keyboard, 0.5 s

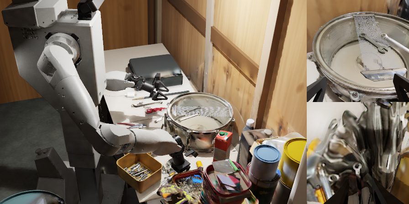R 150 1342 1306, 25 97 -5, 49 -17 -85, 31. L 76 1157 1772, 93 36 -13, -13 -2 -99, 89. Camera 1383, 0 56 83, 100 0 0

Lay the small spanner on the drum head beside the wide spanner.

R> d2 f3 w1
